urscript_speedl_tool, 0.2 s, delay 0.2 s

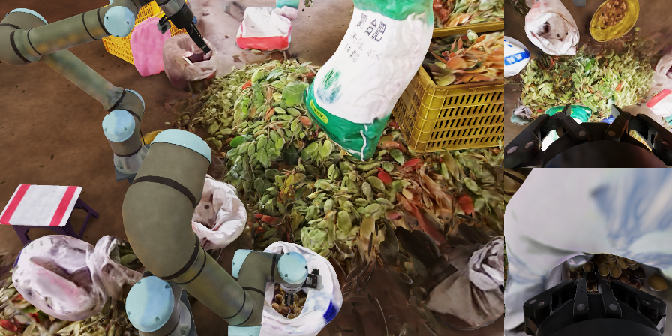R 141 1076 393, 10 98 19, -18 20 -96, 20. L -168 619 1113, 46 87 18, -36 -1 93, 88. Camera 1368, 1 76 65, 100 -1 0

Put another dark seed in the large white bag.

speedl(in_tool([0.000, 0.000, 0.000, 0.00, 0.00, 0.00]), a=5) # right
rq_move(159) # right
speedl(in_tool([0.000, 0.000, 0.000, 0.00, 0.00, 0.00]), a=5) # left
rq_move(0) # left
